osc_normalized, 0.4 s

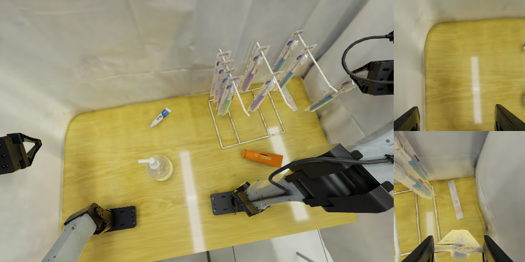R 259 -526 329, 65 -5 -76, -7 -100 1, 41. L 192 278 327, 50 3 -86, 2 -100 -2, 61. Camera 39 -88 723, 32 -4 -95, -14 -99 -1

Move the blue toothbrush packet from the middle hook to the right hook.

[0.245, 0.211, -0.019, 0.005, 0.021, 0.154, 0.24, 0.000, 0.000, 0.000, 0.000, 0.000, 0.000, -0.25]
